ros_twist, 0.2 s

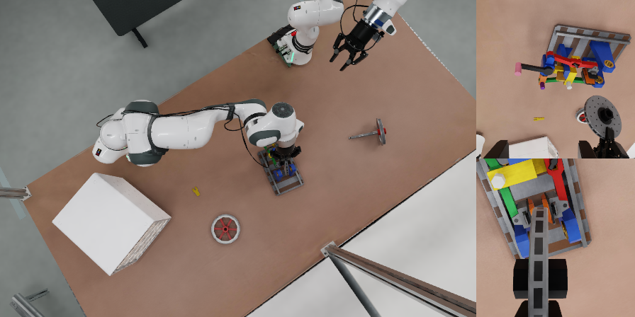R 485 23 300, 34 -3 -94, 44 89 13, 13. L 291 380 472, 17 -67 -73, 99 9 14, 52. Camera 547 -258 1466, -16 9 -98, 56 83 -1

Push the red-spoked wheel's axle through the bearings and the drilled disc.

right_twist: {linear: {x: 0.040, y: 0.014, z: -0.030}, angular: {x: -0.43, y: -0.30, z: 0.54}}
right_gripper: {position: 0.000}
left_twist: {linear: {x: 0.131, y: 0.238, z: -0.001}, angular: {x: 0.31, y: -0.27, z: -0.47}}
left_gripper: {position: 0.052}
